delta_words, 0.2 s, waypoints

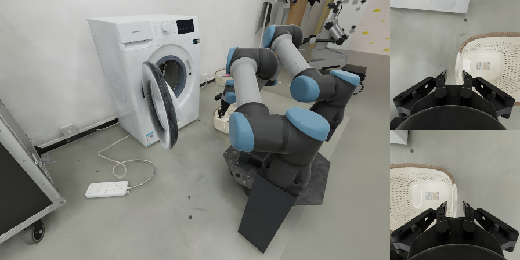R 406 752 1449, -13 99 10, 63 0 78, 42. L 217 756 1219, -14 99 10, 63 1 78, 42. Camera 948, 0 60 80, 100 0 0

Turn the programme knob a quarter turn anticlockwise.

R right 5 up 41 near 3 tipaway 0 open 1 L right 7 up 42 near 2 tipaway 0 open 1
